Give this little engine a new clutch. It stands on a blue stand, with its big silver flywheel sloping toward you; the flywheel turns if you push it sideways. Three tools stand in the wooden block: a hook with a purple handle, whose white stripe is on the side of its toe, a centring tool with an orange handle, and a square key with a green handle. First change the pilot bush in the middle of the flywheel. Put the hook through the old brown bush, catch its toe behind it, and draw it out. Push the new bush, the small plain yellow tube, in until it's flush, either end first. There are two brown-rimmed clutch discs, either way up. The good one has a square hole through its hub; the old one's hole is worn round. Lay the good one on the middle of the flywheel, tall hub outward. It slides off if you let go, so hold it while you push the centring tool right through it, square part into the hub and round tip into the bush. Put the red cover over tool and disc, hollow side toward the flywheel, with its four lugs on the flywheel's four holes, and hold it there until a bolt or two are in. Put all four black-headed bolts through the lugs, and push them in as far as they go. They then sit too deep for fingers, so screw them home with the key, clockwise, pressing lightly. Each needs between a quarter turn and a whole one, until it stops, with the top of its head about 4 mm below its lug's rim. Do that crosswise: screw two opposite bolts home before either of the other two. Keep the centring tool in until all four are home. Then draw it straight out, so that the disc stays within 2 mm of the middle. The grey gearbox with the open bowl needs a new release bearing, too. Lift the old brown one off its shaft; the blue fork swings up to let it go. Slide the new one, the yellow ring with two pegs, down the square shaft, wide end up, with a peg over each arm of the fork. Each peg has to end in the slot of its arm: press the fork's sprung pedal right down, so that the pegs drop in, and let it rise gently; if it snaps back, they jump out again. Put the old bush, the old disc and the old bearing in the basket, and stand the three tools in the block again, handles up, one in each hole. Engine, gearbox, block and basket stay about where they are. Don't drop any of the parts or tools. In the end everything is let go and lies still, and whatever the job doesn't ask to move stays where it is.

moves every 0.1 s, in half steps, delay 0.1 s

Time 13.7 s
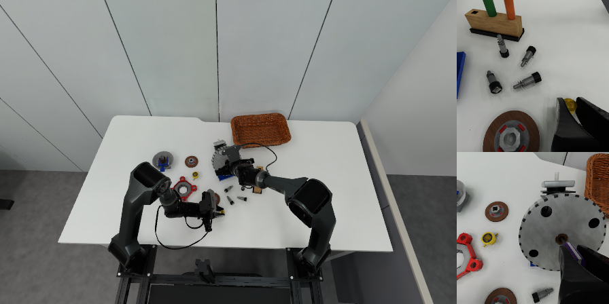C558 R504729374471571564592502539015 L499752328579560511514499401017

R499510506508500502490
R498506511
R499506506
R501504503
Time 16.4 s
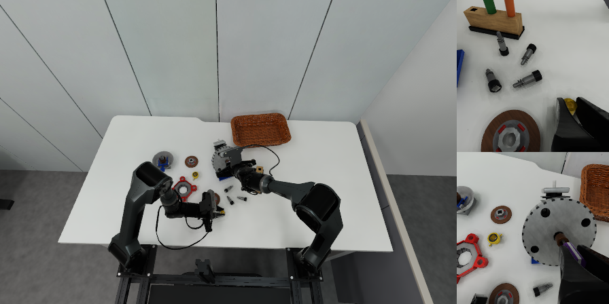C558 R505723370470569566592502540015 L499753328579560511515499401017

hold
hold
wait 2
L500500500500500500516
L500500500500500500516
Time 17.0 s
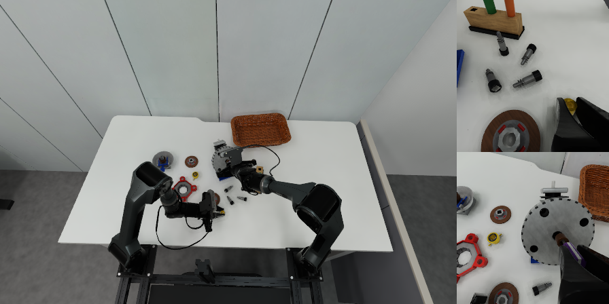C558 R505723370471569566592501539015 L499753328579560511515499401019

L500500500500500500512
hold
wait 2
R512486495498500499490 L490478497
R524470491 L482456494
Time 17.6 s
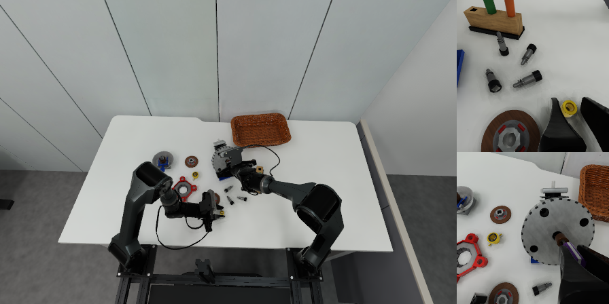C558 R505722370470569566592501540015 L499753328579560512515500401031

R551464528492502498490 L473438495498498503500
R573466569488506497490 L467436492493498508500
R587478609484508495490 L443484506483476529500
R586486627484508495490 L421534521472454548500
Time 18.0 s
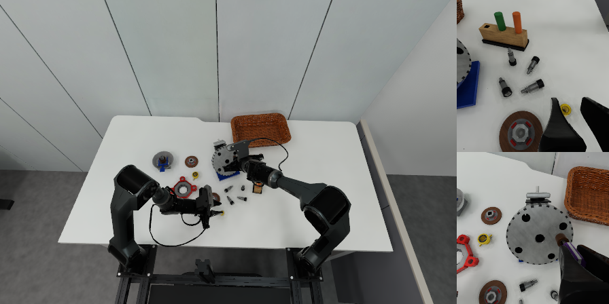C558 R516716378474573563593502536014 L495742330577562514518500402031

R568508628485506494490 L410560531465436560500
R555526623485504494490 L410560531463426564500
R544538626486504496490 L433542530464422558500
R539544632486504496490 L454526531466420554500
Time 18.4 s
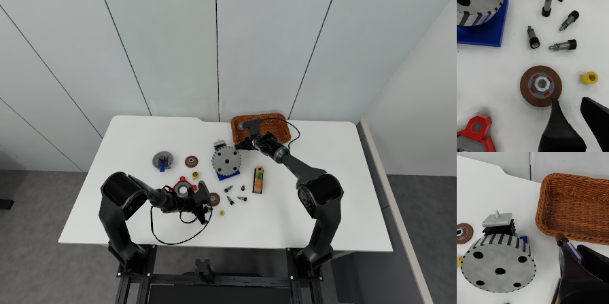C558 R526718399479579558595501532014 L481752335544587523554495416031

R536552628488504497490 L483500502462418549500
R534558620489506496490 L504482474458418545500
R526568587492504498490 L536470454454424535500
R517574558 L562464450456428528500
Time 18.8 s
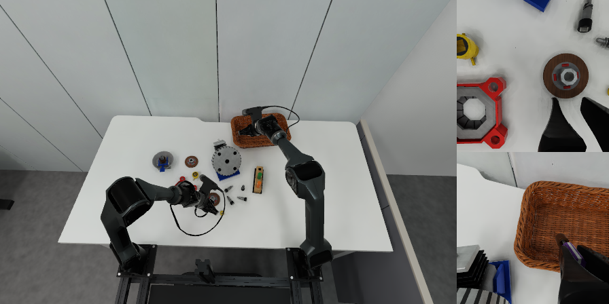C558 R531727418482583553596501530015 L483750336512598517585498448031

R510582534 L576466445458442520500
R506586522 L578470442463452515500
R504558516 L550500455475472511500
R504532514506502501490 L523528469486486508500
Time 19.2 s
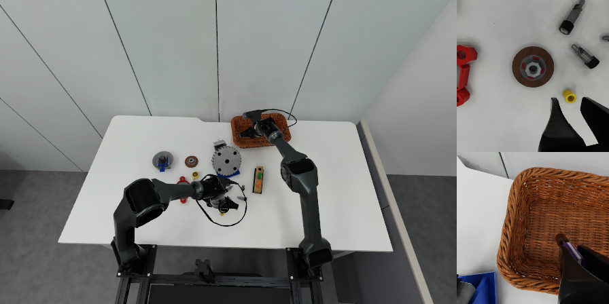C558 R532740420483585550595502530015 L497745329503600500597497474031

R505512512506502501490 L501530482494494506500
R504502514506502501490 L495516488
R505502512 L498504492
R505502512 L498502492
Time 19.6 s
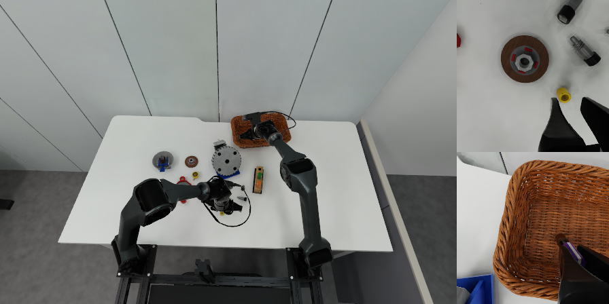C558 R532741420482584551595502530015 L497748328501600498597499477031

R504502509 L495502493
R503504506 L495500493
R502502504 L495502493
L496500495
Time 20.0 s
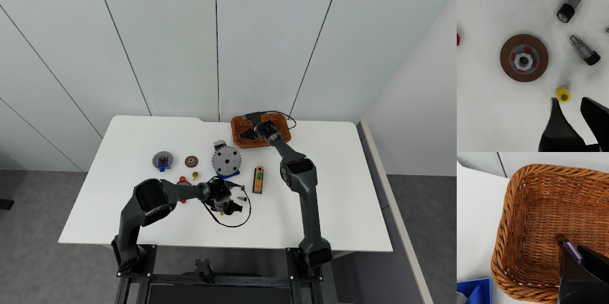C558 R533741421483584552596501530015 L497749327501600498597499477031

hold
hold
hold
R500506500493536524490 L499514502
R497514501487570546490 L501528503
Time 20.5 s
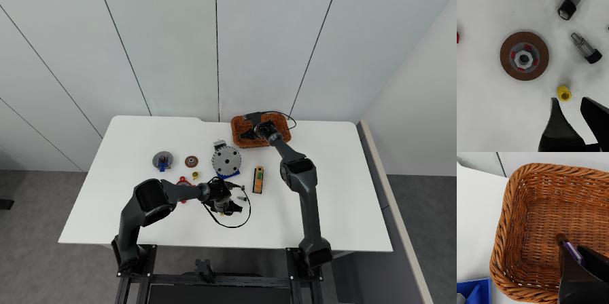C558 R533741422483583552597504526015 L497749327500600498597499477031

R497512501481596563490 L501534503
R498508499478604568490 L501536503
R498502496477608570490 L501524505
R498500496476608572490 L501514505
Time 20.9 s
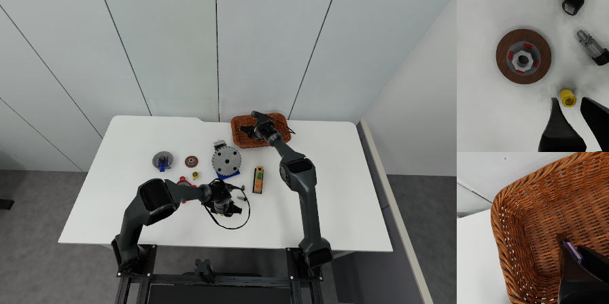C558 R532742423485582555588536470015 L497754327500600497597499477031

R499502495476608572490 L501506505
R499502495476608572490 L501504505
R499502495477608570490 L500504504
R496500495477606570490 L500504504
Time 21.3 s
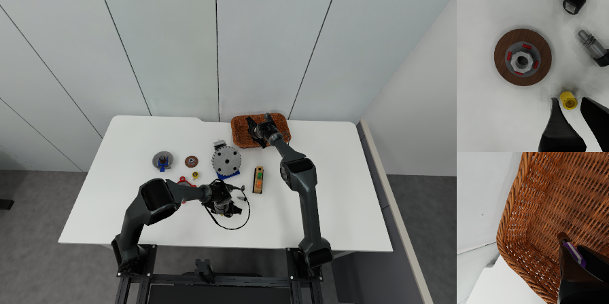C558 R532741425487582556535556425015 L497754327500600497597499476031

R497502494483572548490 L500504504
R497502494489536526490 L500504504
R498502492495512509490
R500502493
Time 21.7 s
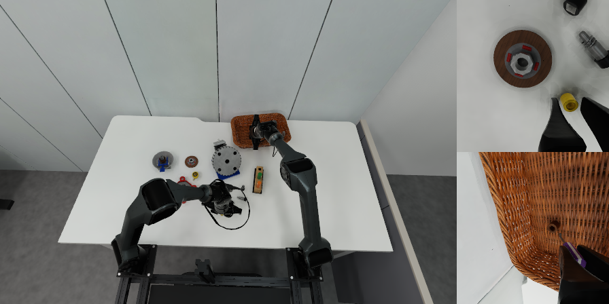C558 R532741426488583555498555416015 L497755327500600497597500477031

R500502493
R500502493
R499502495
R498500496
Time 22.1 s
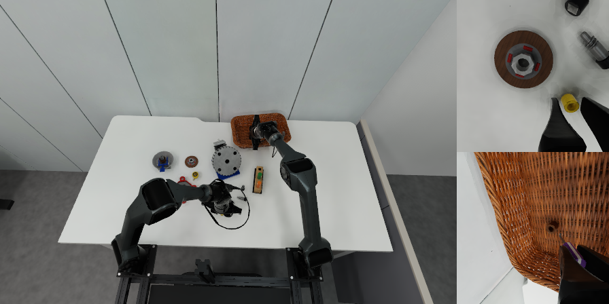C558 R532741425489583554498554416015 L497755327500600497597499477031

R498498496
hold
hold
hold
hold
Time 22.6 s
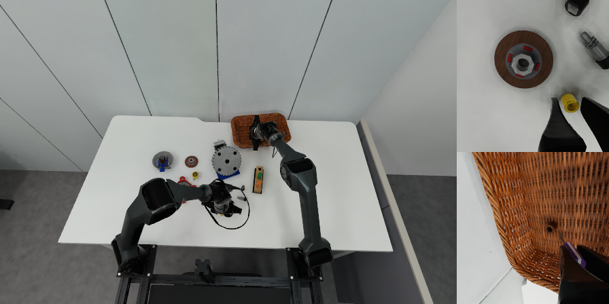C558 R532741425489583554498554416015 L497755327500600497597499477031

hold
hold
hold
L500498500500500500469
L500498500500500500469
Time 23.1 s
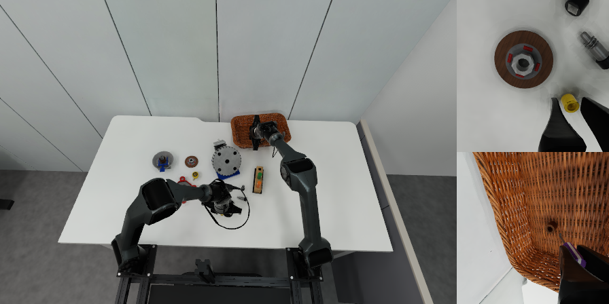C558 R532741425489583554498554416015 L497755327500600497597499477017

L500498500500500500483
L500498500500500500484
L500498500500500500484
hold
L501470503
L501442505
L508422542516488500490
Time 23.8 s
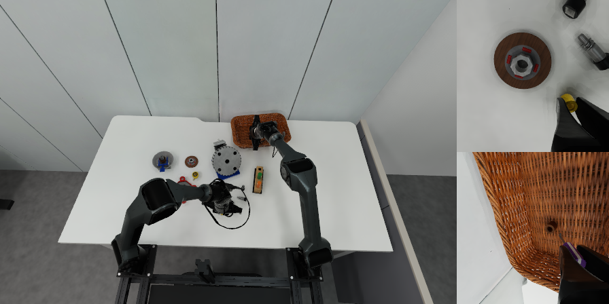C558 R532741425489583554498554416015 L497752328501600498597499477017

L511416576531476502490
L516420607545466503490
L517422621551462504490
L517422626554462504490
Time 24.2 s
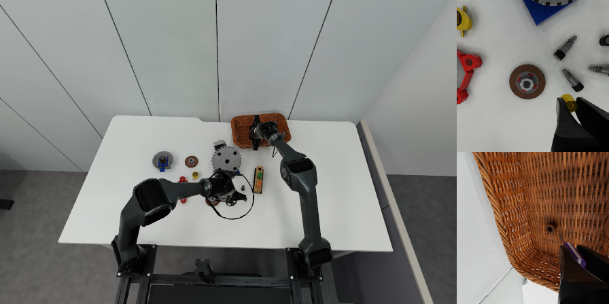C558 R532741425489583554498554416015 L501738344499598519600502491017

L517426626554462504490
L513434621553462505490
L509440619551460504490
L500472591535474504490
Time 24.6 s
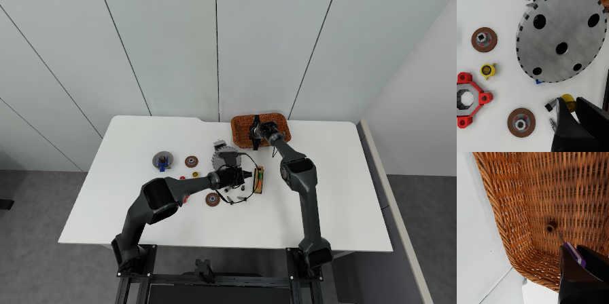C558 R532741425489583554497554416015 L505727366491588547599503513017

L491502567519486504490
L487518539505496503490
L489518523
L493512517
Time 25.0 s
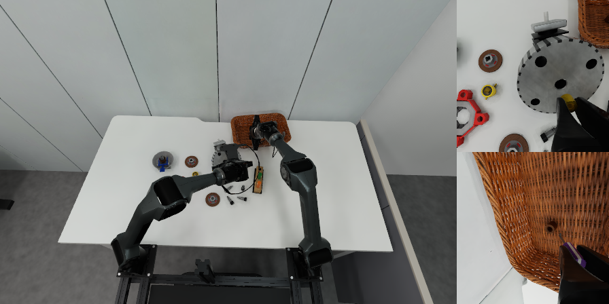C558 R532741425489583554497554416015 L503728374486584552598504520017

L497510512
L500508507
L500506504
hold
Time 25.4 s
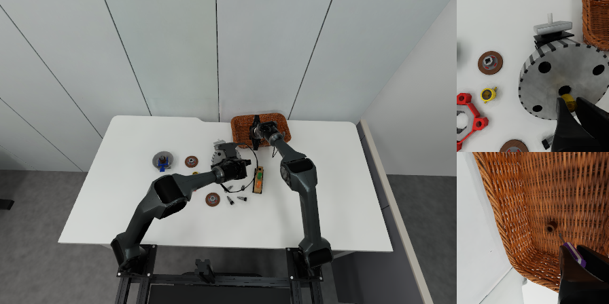C558 R532741425489583554497554416015 L503730375487584552598503520017

hold
hold
L499502502
L496504502
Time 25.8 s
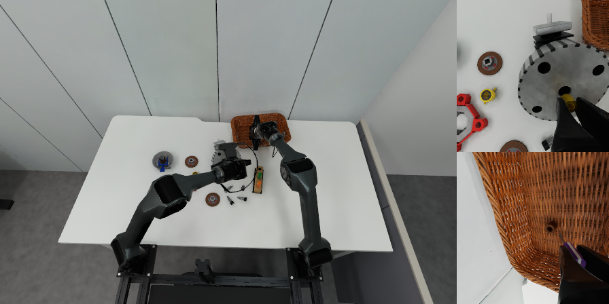C558 R532741425489583554497554416015 L503730376487584553598503519017

L494508506
L494512506
L493514508
L494514506
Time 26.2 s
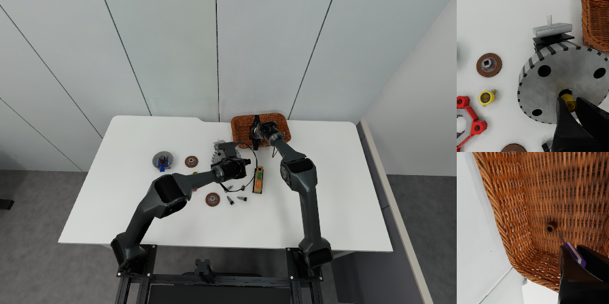C558 R532741425489583554497554416015 L502731377487584553598503519017

L494510506
L495504504
L494502506
L494500506
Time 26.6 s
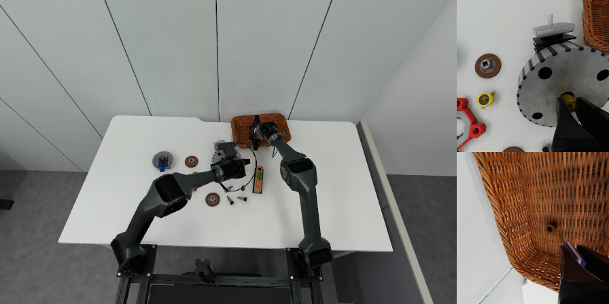C558 R532741425489583554497554416015 L502731378488584553598503519017

L495502504504498505490
L498502503509498508490
L498502503513496510490
L497502501513496510490
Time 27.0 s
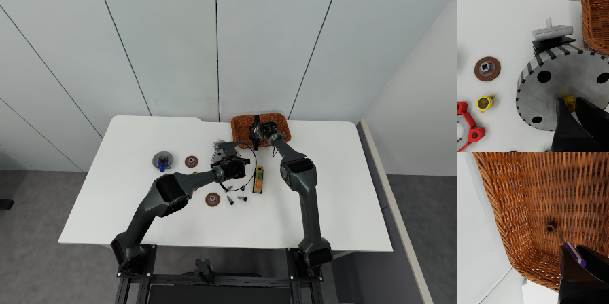C558 R532741425489583554497554416015 L502732379486582556598504518017

L500502500517496510490
L500504500519496511490
L500504500514496508490
L500502500509498505490
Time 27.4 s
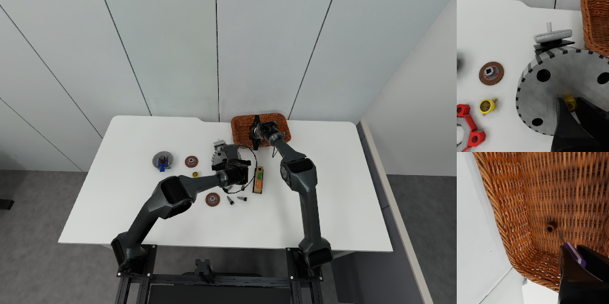C558 R532741425489583554497554416015 L502733379481576563598508521017

hold
hold
hold
hold
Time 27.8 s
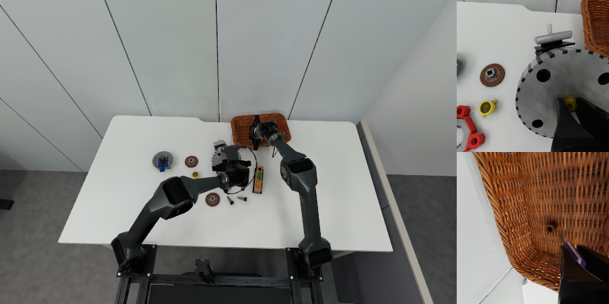C558 R532741425489583554497554416015 L502733379480575563597508521017

hold
hold
hold
hold
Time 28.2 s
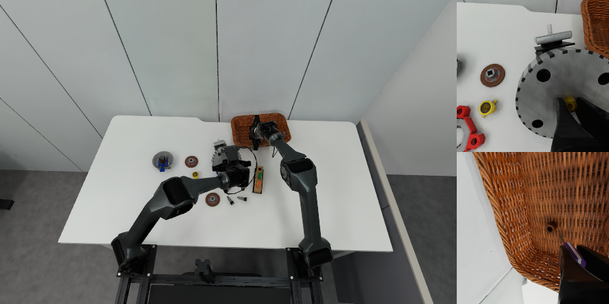C558 R532741425489583554497554416015 L502733379480574564597508521017

L501500498500500500514
L501500498500500500509
L501500498500500500506
hold
hold
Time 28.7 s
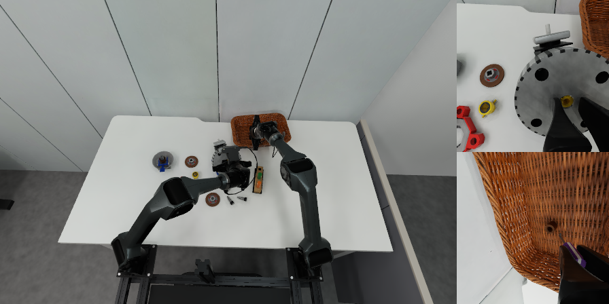C558 R532741425489583554497554416015 L503732379480574564597508521026

hold
L499496497
L500492493
L502488489
L503486488
L502488489498500499474
L500490493498498499474
